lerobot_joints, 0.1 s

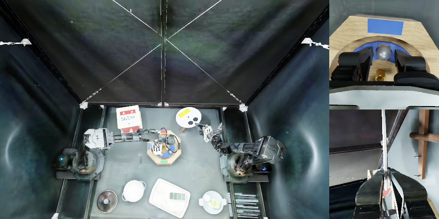R joints -29 -8 72 34 -49 73, 240 -215 132, 78 54 -32, -24 -21 -95, 5. L joints 15 27 4 0 59 8, 118 42 40, 0 0 -100, 99 11 0, 34. Camera -206 -10 1247, 44 0 -90, 2 -100 1
{"right_j1.pos": -29.4, "right_j2.pos": -8.1, "right_j3.pos": 71.6, "right_j4.pos": 33.9, "right_j5.pos": -49.2, "right_j6.pos": 73.2, "right_grip.pos": 8, "left_j1.pos": 15.4, "left_j2.pos": 26.6, "left_j3.pos": 3.5, "left_j4.pos": 0.4, "left_j5.pos": 58.9, "left_j6.pos": 7.6, "left_grip.pos": 54}

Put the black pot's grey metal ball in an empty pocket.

{"right_j1.pos": -29.4, "right_j2.pos": -8.1, "right_j3.pos": 71.6, "right_j4.pos": 33.9, "right_j5.pos": -49.2, "right_j6.pos": 73.2, "right_grip.pos": 0, "left_j1.pos": 15.4, "left_j2.pos": 26.5, "left_j3.pos": 3.5, "left_j4.pos": 0.2, "left_j5.pos": 59.2, "left_j6.pos": 7.5, "left_grip.pos": 53}
